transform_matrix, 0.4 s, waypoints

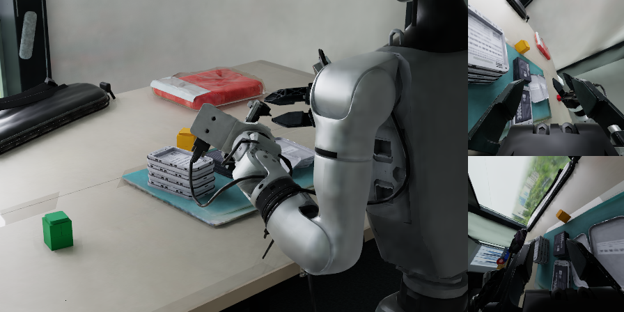R 348 -64 106, 81 56 -17, 19 -54 -82, 49. L 299 50 112, 85 -52 -11, -17 -46 87, 74. Camera -626 849 550, 71 -60 -37, -65 -76 0
right matrix: 0.553 0.194 0.810 0.348 -0.632 -0.536 0.560 -0.064 0.543 -0.822 -0.174 0.106; gripper: 0.049
left matrix: 0.506 -0.168 0.846 0.299 0.717 -0.463 -0.521 0.050 0.479 0.870 -0.114 0.112; gripper: 0.074

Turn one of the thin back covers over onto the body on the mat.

right matrix: 0.552 0.193 0.811 0.348 -0.633 -0.536 0.558 -0.064 0.542 -0.822 -0.174 0.106; gripper: 0.048
left matrix: 0.497 -0.101 0.862 0.279 0.432 -0.832 -0.346 0.028 0.752 0.545 -0.370 0.080; gripper: 0.075
